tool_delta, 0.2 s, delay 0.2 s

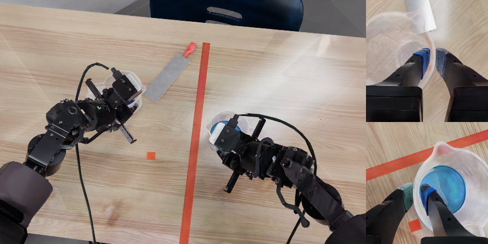R 81 691 164, -52 76 37, 47 -11 88, 6. L -116 691 266, 45 77 46, 61 11 -79, 6. Camera 763, 0 95 31, 100 0 0

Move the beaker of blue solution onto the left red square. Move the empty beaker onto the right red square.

R519500481500500500494 L519500481500501500494
